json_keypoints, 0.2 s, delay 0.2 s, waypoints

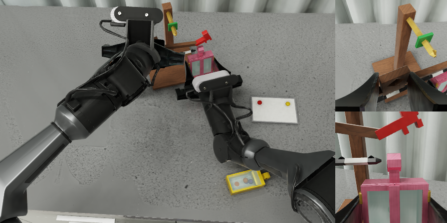R 444 -32 102, 95 31 -3, 31 -95 -4, 61. L 413 78 209, 78 -6 -62, -8 -100 0, 29. Camera -1 -5 715, 46 7 -88, 6 -100 -4
{"right": {"points": [329.8, -68.6, 105.4, 431.5, 6.8, 103.1, 456.3, -70.0, 99.9]}, "left": {"points": [319.3, 85.6, 284.0, 410.8, 53.6, 209.1, 414.8, 102.7, 209.2]}}

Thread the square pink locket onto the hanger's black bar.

{"right": {"points": [326.8, -59.3, 104.9, 434.6, -3.1, 102.2, 447.0, -41.2, 100.9]}, "left": {"points": [318.9, 84.8, 283.5, 412.0, 67.9, 209.0, 413.6, 87.9, 209.2]}}
